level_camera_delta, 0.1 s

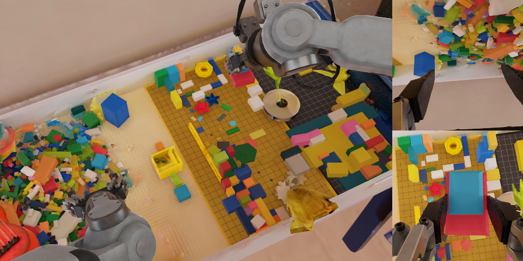R 96 765 672, -15 86 48, 95 0 31, 44. L -207 819 419, -34 64 68, -90 0 -44, 71. Camera 952, 0 83 55, 100 0 0

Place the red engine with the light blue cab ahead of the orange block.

R467511492500498500456 L495502496500500500501
